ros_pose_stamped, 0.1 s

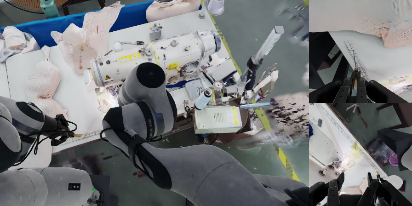R 281 121 266, 11 29 -95, -94 34 0, 60. L 232 352 63, 0 -45 -89, 100 -1 0, 10. Camera -45 12 1139, 37 -1 -93, 3 -100 2
right_pose: {position: {x: 0.2806, y: 0.1206, z: 0.2657}, orientation: {x: -0.566, y: 0.810, z: 0.088, w: 0.127}}
right_gripper: {position: 0.0599}
left_pose: {position: {x: 0.2317, y: 0.3517, z: 0.0631}, orientation: {x: 0.690, y: 0.687, z: -0.164, w: 0.162}}
left_gripper: {position: 0.0099}

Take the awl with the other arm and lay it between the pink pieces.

right_pose: {position: {x: 0.2806, y: 0.1204, z: 0.2656}, orientation: {x: -0.566, y: 0.810, z: 0.088, w: 0.127}}
left_pose: {position: {x: 0.2333, y: 0.3557, z: 0.0327}, orientation: {x: 0.680, y: 0.695, z: -0.163, w: 0.165}}
left_gripper: {position: 0.0001}
